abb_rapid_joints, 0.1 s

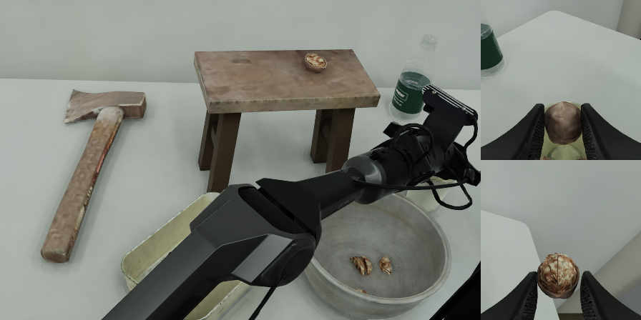R joints -1 91 -24 36 -55 -51, 370 -419 201, 85 -50 -19, -33 -76 56, 31. L joints -56 155 -138 33 15 -34, 434 -266 119, 60 -67 -44, -74 -67 0, 26. Camera -234 214 718, 72 -17 -68, -12 -98 13
T_ROB_R: MoveAbsJ [-1.4,91.2,-24.2,36.3,-55.0,-51.4], vmax, fine, tool0;
T_ROB_R: g_MoveTo 30.6;
T_ROB_L: MoveAbsJ [-55.6,154.9,-137.7,32.5,14.8,-33.6], vmax, fine, tool0;
T_ROB_L: g_MoveTo 26.5;

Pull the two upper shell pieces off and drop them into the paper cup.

T_ROB_R: g_MoveTo 18.5;
T_ROB_L: MoveAbsJ [-55.5,154.9,-137.7,32.5,14.8,-33.8], vmax, fine, tool0;
T_ROB_L: g_MoveTo 18.1;
